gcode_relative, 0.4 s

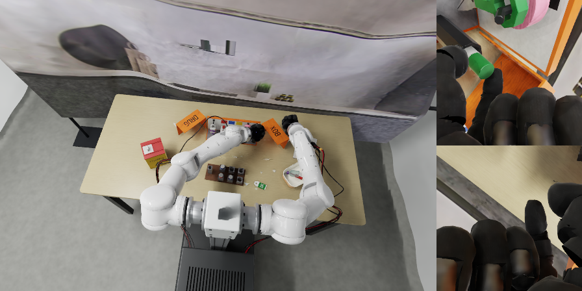R 613 -332 116, 0 0 -100, -100 7 0, 11, tips -32 -153 182, -17 -166 180, -25 -129 97, -21 -133 86, 2 -125 79. L 569 -159 96, 29 -2 -96, 54 -82 19, 26, tips -35 131 200, -15 161 194, -20 121 109, -9 124 99, -1 122 84. Camera -181 10 1372, 46 3 -89, 10 -100 1

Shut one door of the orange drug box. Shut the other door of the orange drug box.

T1 G91 G1 X0.0 Y0.0 Z0.0 A0.0 B0.0 C0.0 S11.1
T2 G91 G1 X-8.3 Y48.2 Z36.0 A-0.5 B1.9 C6.1 S10.3
T2 M100 (thumb) 7.1 6.5 -1.9
T2 M100 (index) 4.1 -7.5 -4.4
